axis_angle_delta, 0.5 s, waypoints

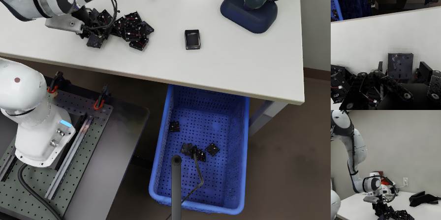R 371 -5 47, 0 -13 -99, 0 99 -13, 78. Camera -152 -481 831, 37 12 -92, 30 -95 0

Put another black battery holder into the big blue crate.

position: 0.9 -0.1 -2.8; rotation: -0.70 0.11 -0.70 1.4; gripper: 7.8
